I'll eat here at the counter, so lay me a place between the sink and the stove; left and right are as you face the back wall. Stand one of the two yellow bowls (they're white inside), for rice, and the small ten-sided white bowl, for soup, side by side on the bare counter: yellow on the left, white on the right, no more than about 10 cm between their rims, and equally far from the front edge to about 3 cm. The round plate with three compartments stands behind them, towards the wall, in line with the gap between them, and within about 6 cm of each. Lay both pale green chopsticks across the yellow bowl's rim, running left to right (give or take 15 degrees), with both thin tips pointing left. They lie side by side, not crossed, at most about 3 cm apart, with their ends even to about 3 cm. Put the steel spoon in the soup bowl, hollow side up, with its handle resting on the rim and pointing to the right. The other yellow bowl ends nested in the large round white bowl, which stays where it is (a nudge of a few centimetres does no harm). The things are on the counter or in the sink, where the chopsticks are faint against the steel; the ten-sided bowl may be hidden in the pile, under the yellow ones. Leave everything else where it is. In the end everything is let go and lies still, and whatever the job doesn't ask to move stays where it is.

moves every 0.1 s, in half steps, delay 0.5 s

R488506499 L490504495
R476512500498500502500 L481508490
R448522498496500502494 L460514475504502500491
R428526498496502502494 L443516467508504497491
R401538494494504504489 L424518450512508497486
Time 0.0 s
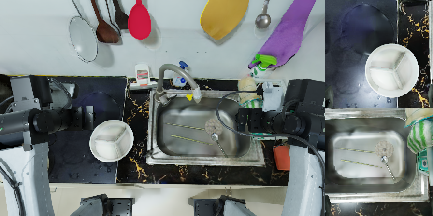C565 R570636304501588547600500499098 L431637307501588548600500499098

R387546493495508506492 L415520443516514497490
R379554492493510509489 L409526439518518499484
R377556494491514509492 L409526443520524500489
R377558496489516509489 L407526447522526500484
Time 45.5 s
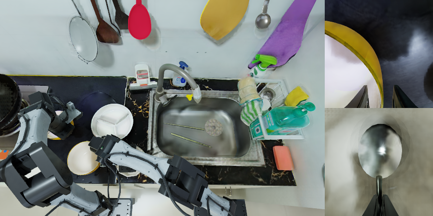C565 R474700281522597505495496600005 L393699309491599505585510448025

L502500498500500500495
L493482509504500504495
L486462521508500505495
L484444525511500507495
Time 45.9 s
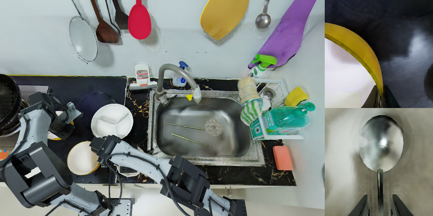C565 R475699281522597505495496600023 L393699309491599506584511447006

L480426530513500509495
L479418534515500511495
L479416532515500511495
L491442515509500507495
L500466500504500504495
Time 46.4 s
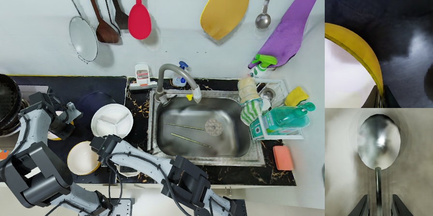C565 R475698281521598506495495600023 L394698308492600504585509447006

L498470500
L496470504506500505495
L495470508506500505495
L495470508506500505495
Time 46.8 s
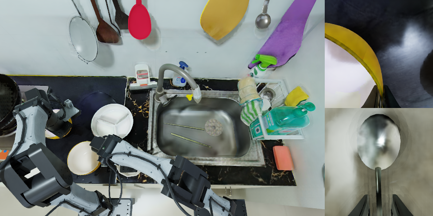C565 R475698281521598506495495600023 L393693309492600504585508447006

L493470511509500507495
L491470511509500507495
L493470509509500507495
L493470509508500505495
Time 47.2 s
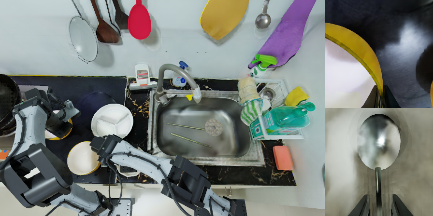C565 R475698281521598506495495600023 L394693308494600502585506447006

L493474509506500505495
L493482509504500506495
L495488508
L496492504
L496494504
L496496502
hold
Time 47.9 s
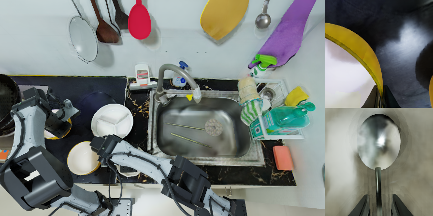C565 R475698281521598506495495600023 L394691308493600504585508447006

hold
hold
hold
R488484505502500504500 L496492494502496500495
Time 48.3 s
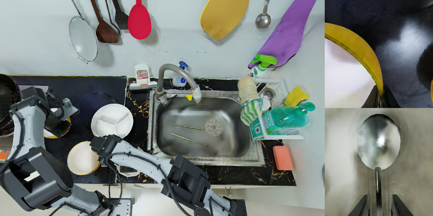C565 R475698281521598506495495600023 L393689309492600505584510447006

R475468510505500510500 L493482489502494500495
R469450513505500512500 L488458475504488500495
R471436510505500512500 L479438462506482500495
R480432504502500506500 L465420441508472501495
R488430501 L458410427510464501495
R510430499502502502500 L450430404508456499495
R532434497 L447452390504450498495
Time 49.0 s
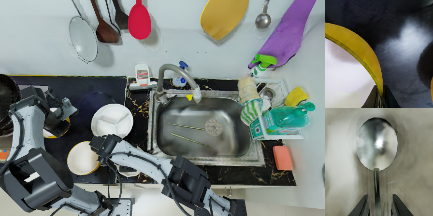C565 R473696282519598507496494600023 L393687308491600505585510448006

R582452499506506501500 L450498382498450494495
R625472502508510503500 L454530385495454492495
R653486505510514503500 L470568410493466493495
R653492511510512503500 L488598433493476489495
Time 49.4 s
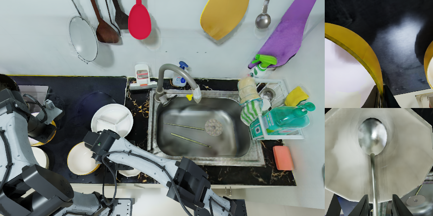C565 R473686282518598507496494600023 L386672295488599507593514465006

R651492512512510503505 L505608461493488489495
R649492512512508503505 L514606477495494488495
R649492512512506503500 L517594487495498488495
R649492512510504503500 L517586489495498488495
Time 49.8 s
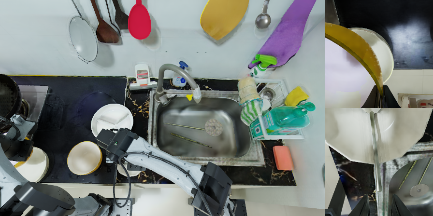C565 R491679281515598509504491599023 L375671277485599504598516492006

R649492512510502503500 L517576489495498488495
R647494512508500503500 L519574488495498488495
R643494508506498503500 L521566486495498486495
R639496507504494504500 L521560486495498486495
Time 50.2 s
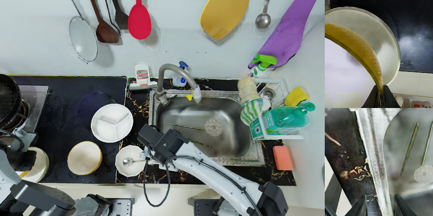C565 R514677282511598513515485598027 L374683273485599502599515496006

R615500505502488506505 L519552488495498486495
R595502504500484506505 L517548489495498486495
R558504501497480506500 L519544488495498486495
R534506503496478504500 L519544488493498485495
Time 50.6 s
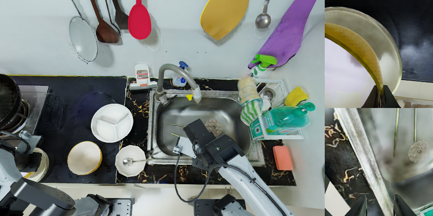C565 R545674285509597522531476592027 L374690273484599503599516496006

R510506503496480504500 L519544488493498485537
R498506504496484504500 L519544488495498484537
R492506503496488504500 L519542488495498486522
R492506503496490502500 L517534489495498488500
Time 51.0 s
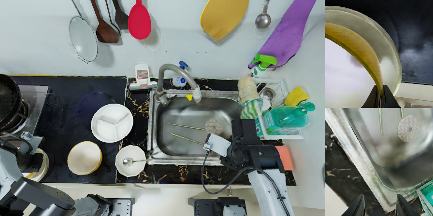C565 R566673285508596526537473589031 L374691273483599503599517496006

R494506502496492502500 L512520495497498492500
R494506502496494502500 L506508500
R494506502496496502500 L504504500
R496506502 L504502500
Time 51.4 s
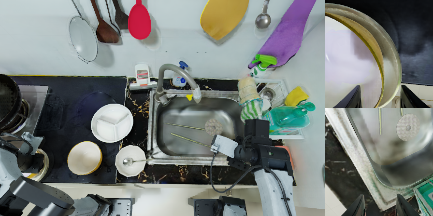C565 R567673286505596526533474591031 L375694272486599501599514496041

R498504502
hold
hold
hold
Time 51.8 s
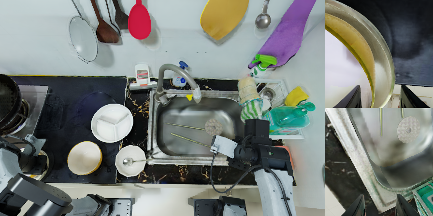C565 R567674286504597526531474592031 L376696271488599500599512497041

hold
L491480507502502504500
L479460514505502508500
L475436518507500511500
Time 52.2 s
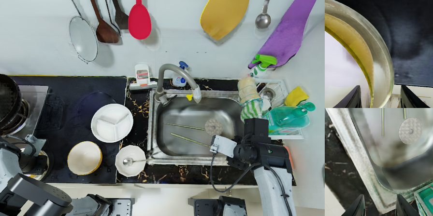C565 R567674286503597524530476592031 L376696271489599500599511497041

L474416520509500513500
L487406515507500511500
L499396510507502509500
L527398516505512508500
L552402524502520506500
L594442540500540498500
L619478552499554492500
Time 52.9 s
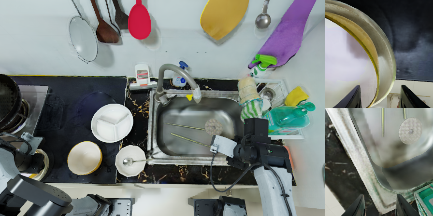C565 R567674286503597524530476592031 L376691272490599500599510497041

L639502557499562488500
L651514552499566482500
L649512554501568482500
L649510554504568482500
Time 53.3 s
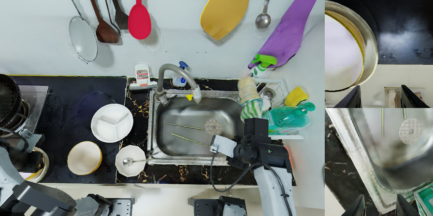C565 R567674286503597525530476592031 L385679273495600497599505489041

L651510554506566479500
L653512552508566477500
L651514554510566477500
L653520554508564475500
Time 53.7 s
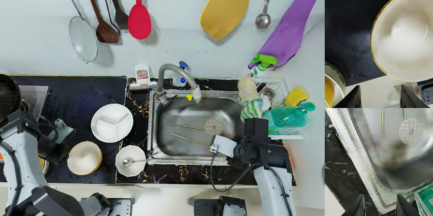C565 R567674286503597525530476592031 L409682282503600494589494455041

L655528551508564473500
L655530551508562473500
L655528549510560473500
L655526551512560475500
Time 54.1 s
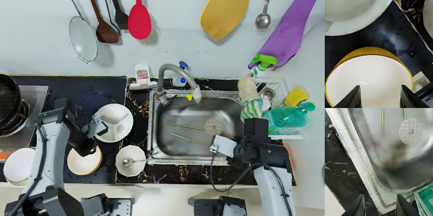C565 R567674286503597525530476592031 L434685291512599493566487426041

L657524557516556475495
L657526557518554472495
L655534551516552475500
L654538547516550475500
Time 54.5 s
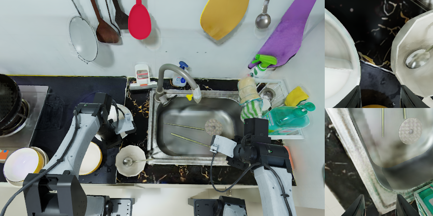C565 R567674286503597525530476592031 L459693298521597488536481409041

L656542543514546477500
L654546539514544477500
L652554538512540479500
L649558534512536481500
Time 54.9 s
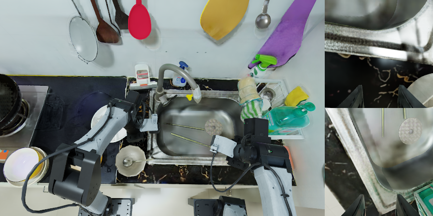C565 R567674286503597525530476592031 L483701306528595487507484402037

L647566530511530483500
L642568524509528485500
L626562520507522487495
L610554517507516487495
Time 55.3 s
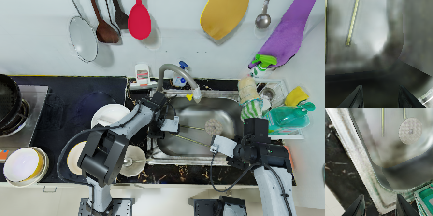C565 R567674286503597525530476592031 L503711311534593485487489401037

L586532515507512489500
L565516513505508490500
L547498510505506492500
L535490509505504492500
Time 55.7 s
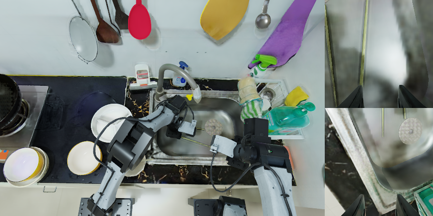C565 R567674286503597525530476592031 L527728316537591482471493405034

L531488507503504494500
L529488506503504494500
L526488504503504494500
L524490500503504494500
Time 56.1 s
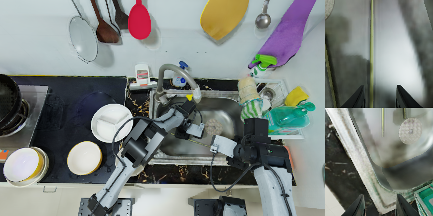C565 R567674286503597525530476592031 L535734317538591482467495406032

L520492500502504496500
L514494501
L508496501
hold
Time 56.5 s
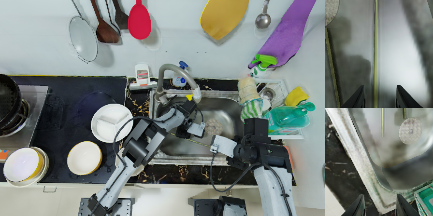C565 R567674286503597525530476592031 L536734318539590482467496406032

hold
hold
hold
hold
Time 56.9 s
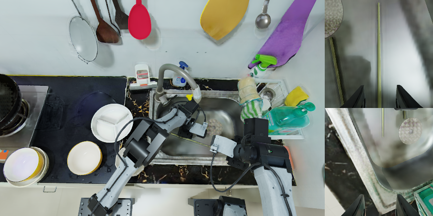C565 R567674286503597525530476592031 L539733318541590483465498406032

hold
L502510500
L504520500
L508544497500500500495
L514562499502500500495
L518576497
L518582495
L514570497
L510556501
L506534505
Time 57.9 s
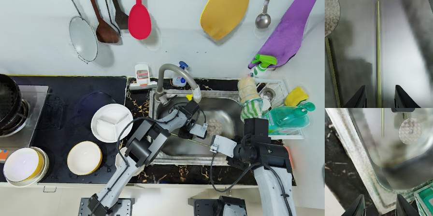C565 R567674286503597525530476592031 L540739317541590483465498406028

L507522509
L505510508
L502508506
L498508502
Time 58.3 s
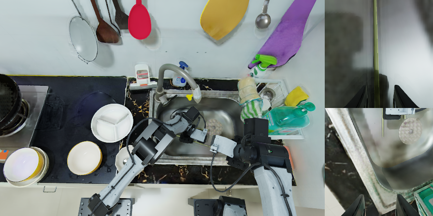C565 R567674286503597525530476592031 L542752315540590481464496407028

L498508502
L498508502502500502494
L498508502500500502494
L496508502500500502493
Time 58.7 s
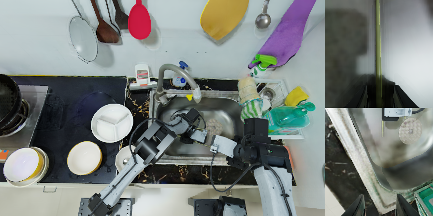C565 R567674286503597525530476592031 L544754316541590482465497407028

L494508500
L494508497500500502480
L494508497500500502482
L492508495
L492508495
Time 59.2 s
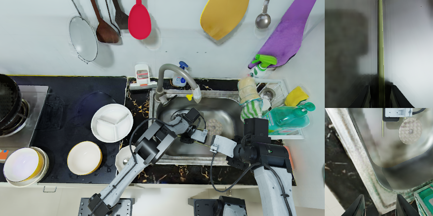C565 R567674286503597525530476592031 L544754317541589483465498407020

L492508495
L492502495
L492494495
L492478495
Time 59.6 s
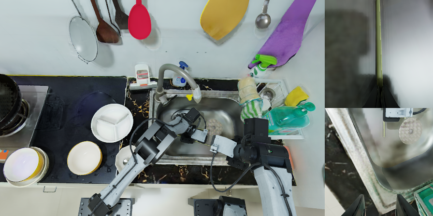C565 R567674286503597525530476592031 L544754317542589483465499406005

L492464495
L496448498
L498432502
L505426510
L513422517508498495497
L520424522509498493497
L522426524509500491497
L524428522509500489497
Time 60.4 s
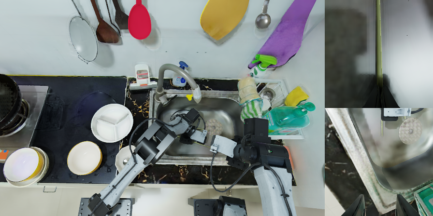C565 R567674286503597525530476592031 L542754314539590480465494407004

L526428524509500487497
L526428524509500487497
L526428522509500489497
L524436520509500489497
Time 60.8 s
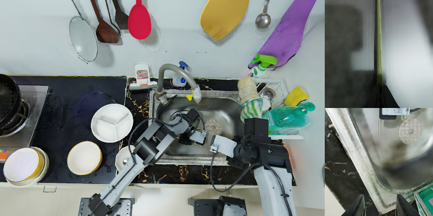C565 R567674286503597525530476592031 L540753313536591479465493407004

L517452515505500492497
L508478505
L504496500
hold
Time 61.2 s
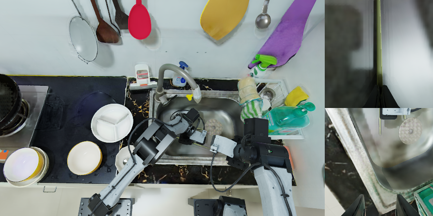C565 R567674286503597525530476592031 L541750315537591481465494406004

hold
hold
hold
hold
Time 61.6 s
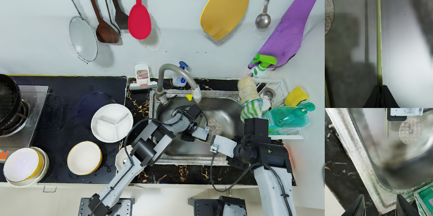C565 R567674286503597525530476592031 L543744317540590483465498406004

L502502502
L500504502
L500504500
L500504500
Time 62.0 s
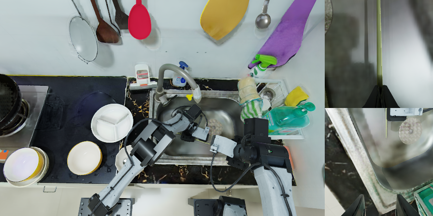C565 R567674286503597525530476592031 L543744316540590483465498406004

L494496502498492498497
L488488505496482496497
L474464506485460493497
L463438509479442490497
L456408524472426482497
L450394532468416479497
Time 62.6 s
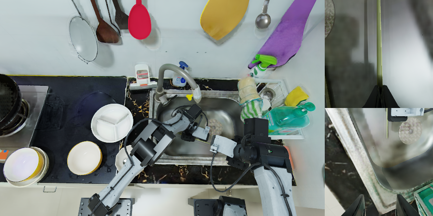C565 R567674286503597525530476592031 L544743317541590483466498406004

L446396527460414477497
L445402517454414478497
R497504510500498502500 L441398509448414482497
R496510520499496506500 L434390503445414487497
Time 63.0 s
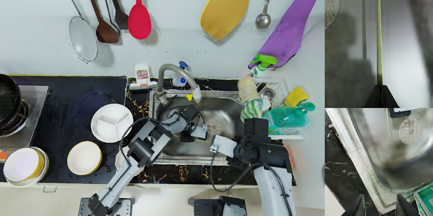C565 R567674286503597525530476592031 L541738317548587487487492401004

R490522545497492512500 L423374496448418496497
R481532564496488518500 L413366487448422506497
R471546589496484526500 L406366480460430521497
R464554603495482533500 L402370478469436535497
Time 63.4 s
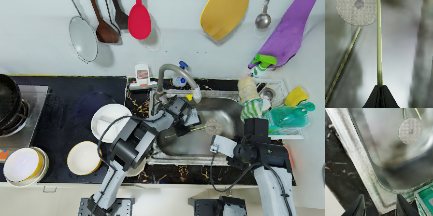C565 R567674286503597525530476592031 L535723322561579495523477406004

R461560614495480539500 L394382485478436544497
R458562618495478543500 L383390492486432549497
R455566616497476542500 L367418489488424549497
R451572614499476542500 L358440488490418551497
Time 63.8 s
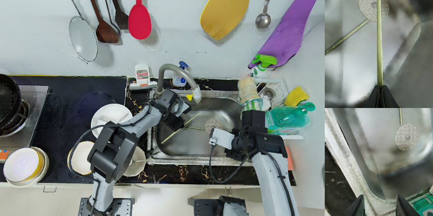C565 R566679297497597523528478594031 L521700318559581496561452437004

R450588596501480538500 L352462482492414549497
R448604581501484534500 L352474478494412549497
R448618546498488526500 L347490471496410547497
R448626526497490518500 L342508457494408547497
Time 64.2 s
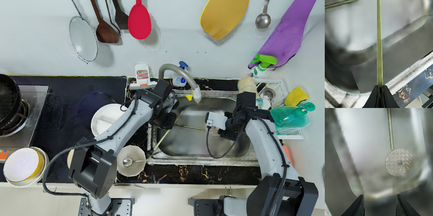C565 R561691319479596519523486596031 L505682311539592496587462468004

R448614504495492512500 L340518453496406547497
R455608484491496511500 L339520451498406546497
R463586471487498509500 L339518449502406546497
R471568466487500509500 L341518447506406548497
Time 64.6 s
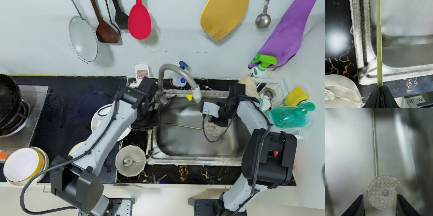C565 R556709335464591519518487597031 L484675307519598501598481509004

R477542470489500509500 L341518445510408547497
R481528469489500507500 L341516443512408547497
R481522467489500507500 L341516443516410547497
R481522469489500507500 L343514445520414549497
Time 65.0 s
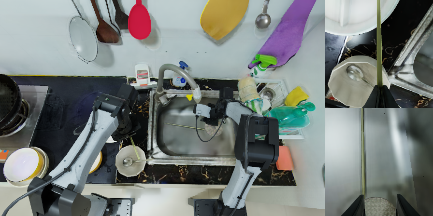C565 R551724340461590521515484598031 L461677300500600503584499554004

R483522469489500507500 L359512447518424545497
R483522469491500507500 L373510448516434543497
R486518473491500507500 L404510458511450535497
R491510485494500504500 L427508462504464528497
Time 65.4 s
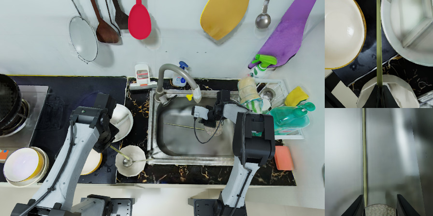C565 R551727340461590520515484598031 L440679293483598503554507584004

R496504494 L451508470500478520497
R498500496 L466508477497488516497
R500500496 L476508480495494512497
L480506482495496512497
